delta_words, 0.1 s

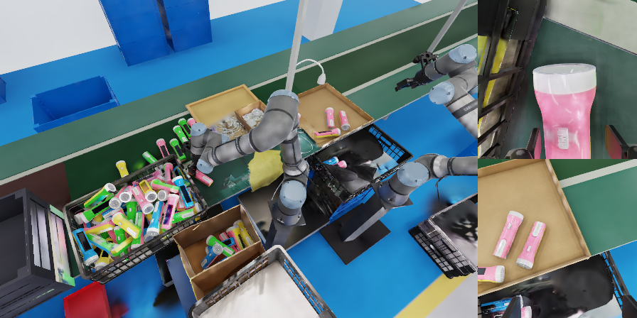R 841 771 1008, -8 88 47, 98 -2 19, 87. L -239 1149 744, -13 97 -19, 57 23 79, 59. Camera 1186, 0 81 59, 100 0 0

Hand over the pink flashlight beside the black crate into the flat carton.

R open 1 L left 1 down 13 near 2 tipaway 0 open 1
